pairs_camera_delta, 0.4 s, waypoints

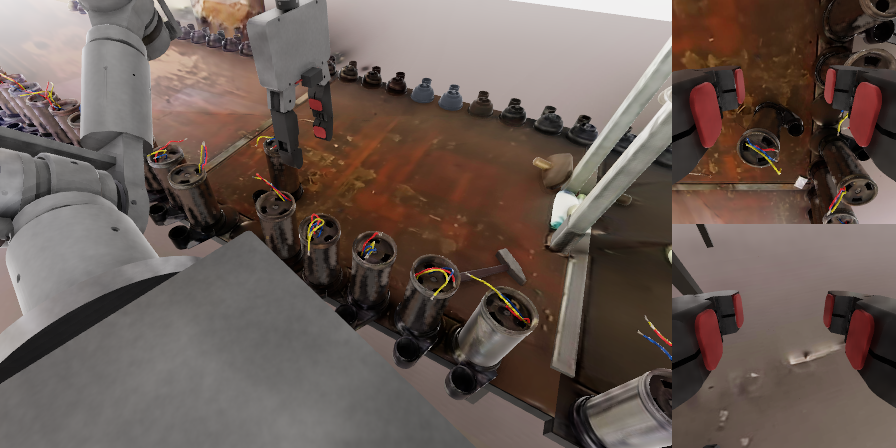R 594 691 641, 57 7 82, 67 54 -51, 106. L -64 -186 768, 6 68 73, -57 62 -53, 106. Base. Head 46 48. Camera 718, 0 -67 -74

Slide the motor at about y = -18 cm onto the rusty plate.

R: position x=+0 y=+0 z=+0 rotation rx=+0.0 ry=-0.1 rz=+0.0 | L: position x=-20 y=+92 z=-80 rotation rx=-0.3 ry=-2.2 rz=+2.1 grip=-1 | base forward=+0 left=+0 turn_left=+0.0
